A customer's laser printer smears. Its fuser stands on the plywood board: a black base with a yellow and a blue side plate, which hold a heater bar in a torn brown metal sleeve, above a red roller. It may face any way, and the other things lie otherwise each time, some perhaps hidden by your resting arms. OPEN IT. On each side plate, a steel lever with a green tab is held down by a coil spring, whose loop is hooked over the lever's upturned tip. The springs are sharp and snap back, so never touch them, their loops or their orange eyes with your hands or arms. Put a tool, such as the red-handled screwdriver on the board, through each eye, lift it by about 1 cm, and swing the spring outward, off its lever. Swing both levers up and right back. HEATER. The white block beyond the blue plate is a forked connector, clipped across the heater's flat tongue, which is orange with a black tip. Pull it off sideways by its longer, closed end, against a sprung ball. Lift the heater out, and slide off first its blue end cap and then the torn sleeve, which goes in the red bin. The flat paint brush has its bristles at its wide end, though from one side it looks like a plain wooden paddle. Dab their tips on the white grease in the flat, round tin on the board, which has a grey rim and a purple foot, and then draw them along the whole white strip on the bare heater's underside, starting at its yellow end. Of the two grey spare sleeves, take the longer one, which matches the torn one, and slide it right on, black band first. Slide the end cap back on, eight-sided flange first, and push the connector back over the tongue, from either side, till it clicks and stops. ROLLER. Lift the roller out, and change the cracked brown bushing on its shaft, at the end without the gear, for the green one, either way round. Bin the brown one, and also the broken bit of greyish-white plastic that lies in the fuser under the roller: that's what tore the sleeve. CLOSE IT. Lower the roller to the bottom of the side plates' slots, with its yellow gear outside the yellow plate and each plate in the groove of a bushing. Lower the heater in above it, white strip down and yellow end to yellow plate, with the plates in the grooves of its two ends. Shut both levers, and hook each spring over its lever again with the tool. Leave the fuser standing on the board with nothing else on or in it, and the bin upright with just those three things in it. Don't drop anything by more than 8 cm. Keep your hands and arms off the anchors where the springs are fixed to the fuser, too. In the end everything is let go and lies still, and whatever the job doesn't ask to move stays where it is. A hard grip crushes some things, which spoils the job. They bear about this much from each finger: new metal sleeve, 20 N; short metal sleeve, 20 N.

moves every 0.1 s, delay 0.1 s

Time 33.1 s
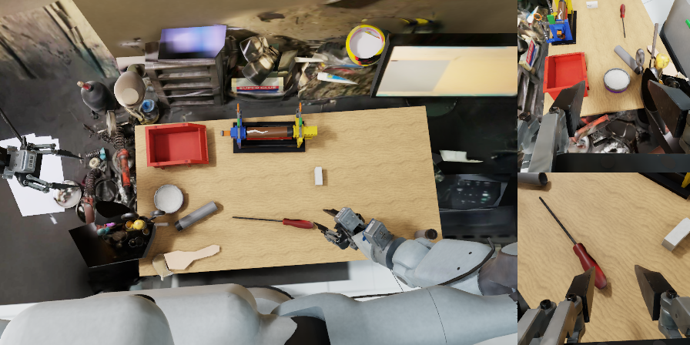C581 R535808270438572531552509585042e596669230 L398764294582557492491498400060e326711210

R505511492511471510500
R500515500511477509500
R493516509511483508500
R489512512507492505500
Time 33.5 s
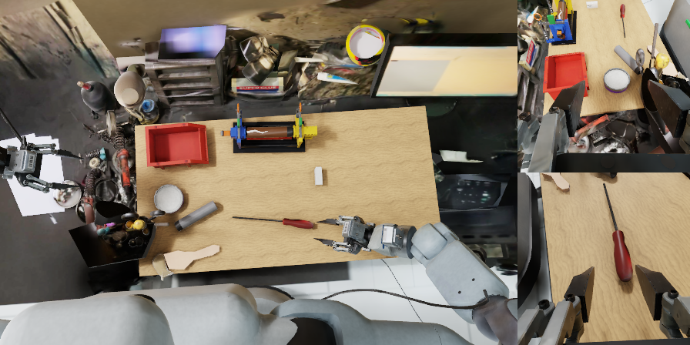C581 R532813264421560512518503598042e597689210 L398764294582557492491498400060e326711210

R490512510503498501500
R494507502e494517491
R497503500e496509493
hold
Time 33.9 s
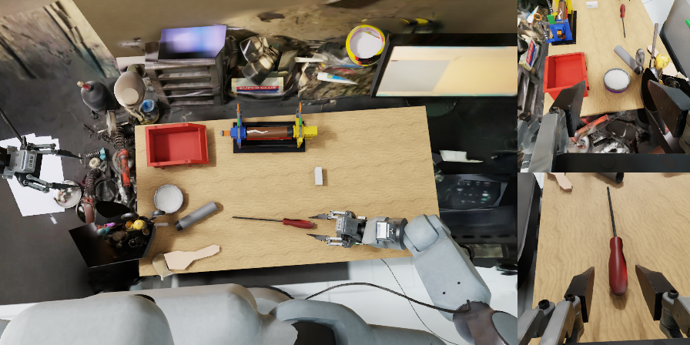C581 R528816267418557511512499599042e594702203 L398764294582557492491498400060e326711210

hold
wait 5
R492505502500501500500
R484510505500502501500
R475513505500502501500
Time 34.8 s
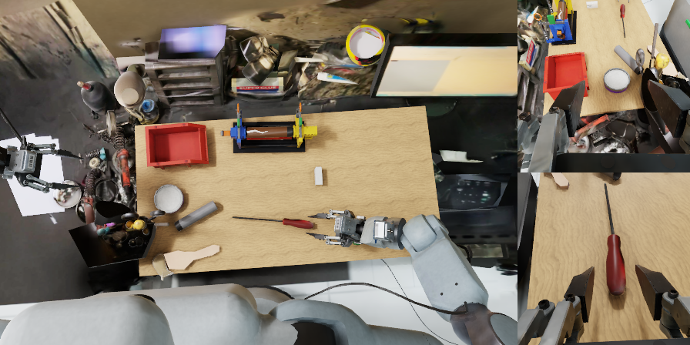C581 R527818267419557512514499599042e593705202 L398764294582557492491498400060e326711210

R473516506
R478510505e488523492
R486505504e491517492
R495501503500501501460
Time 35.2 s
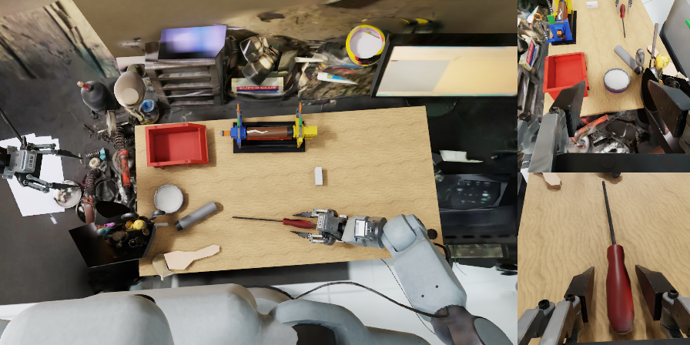C581 R518823269419557513515499599042e589713200 L398764294582557492491498400060e326711210

R499499502500501501460
R501499501500500500471
R500499500500500500482
R500499500500500500481
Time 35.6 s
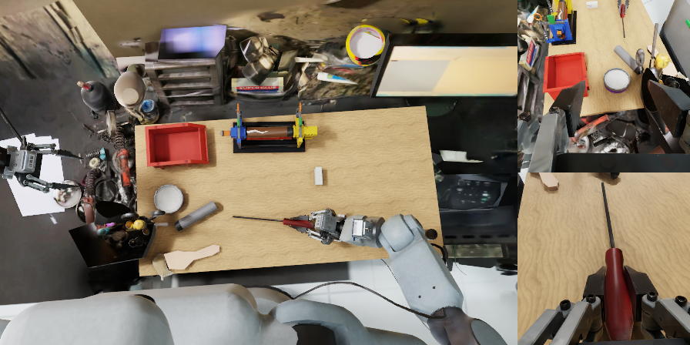C581 R517824269419557513516499599020e588714199 L398764294582557492491498400060e326711210

R500499501500500500481
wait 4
R500491500
R500483500
R502469502
R503459503501500499490
R517459514505501497490
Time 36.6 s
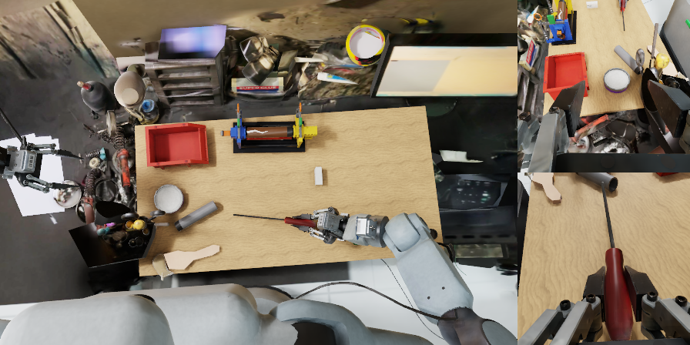C581 R519813271420557515517499599020e592704200 L398764294582557492491498400060e326711210

R528462522508503495490e513453506
R542471532509504493490e507465501
R546475537508504494490
R552481542508505494490
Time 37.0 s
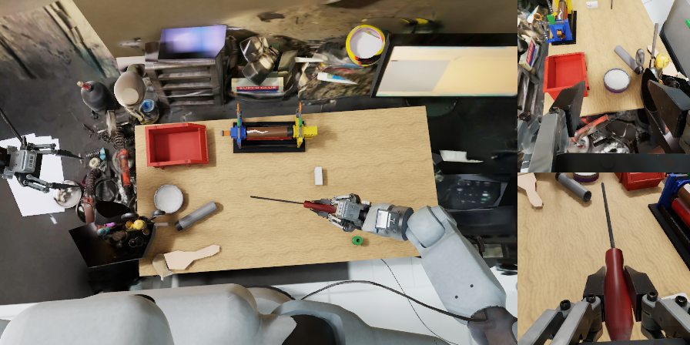C581 R534799284425561526522486597020e597689202 L398764294582557492491498400060e326711210

R554485542508505493490
R555487543507505493490e500505501
R554487545507504493490e500506508
R553487550509505493490
